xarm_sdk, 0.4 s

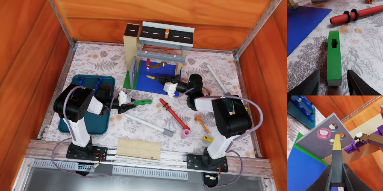R 382 -44 158, 39 91 -11, 56 -14 82, 14. L 287 96 34, 24 -90 -35, -97 -25 -3, 36. Camera -135 19 940, 47 2 -88, 8 -100 2
right.set_servo_cartesian([381.6, -44.5, 158.1, 97.7, -34.6, 152.6])
right.set_gripper_position(130)
left.set_servo_cartesian([286.9, 95.8, 33.8, -174.9, -69.3, -80.3])
left.set_gripper_position(341)

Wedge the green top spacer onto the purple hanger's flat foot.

right.set_servo_cartesian([381.6, -44.4, 158.0, 97.8, -34.6, 152.4])
right.set_gripper_position(0)
left.set_servo_cartesian([287.1, 92.5, 19.8, -179.0, -67.9, -75.5])
